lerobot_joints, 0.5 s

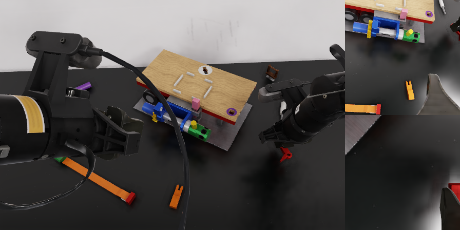R joints 15 103 -58 3 33 0, 356 -205 37, 24 7 -97, 24 -97 0, 11. L joints -45 63 -59 1 45 -18, 230 88 277, 52 -49 -70, -47 -85 25, 32. Camera 14 19 567, 62 2 -78, -1 -100 -3
{"right_j1.pos": 15.4, "right_j2.pos": 102.6, "right_j3.pos": -57.6, "right_j4.pos": 3.4, "right_j5.pos": 32.5, "right_j6.pos": -0.5, "right_grip.pos": 11, "left_j1.pos": -45.1, "left_j2.pos": 62.7, "left_j3.pos": -58.6, "left_j4.pos": 0.6, "left_j5.pos": 45.3, "left_j6.pos": -18.5, "left_grip.pos": 33}

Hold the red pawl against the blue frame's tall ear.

{"right_j1.pos": 4.9, "right_j2.pos": 98.9, "right_j3.pos": -52.8, "right_j4.pos": 5.0, "right_j5.pos": 33.3, "right_j6.pos": -4.5, "right_grip.pos": 0, "left_j1.pos": -45.1, "left_j2.pos": 62.7, "left_j3.pos": -58.6, "left_j4.pos": 0.6, "left_j5.pos": 45.3, "left_j6.pos": -18.5, "left_grip.pos": 33}
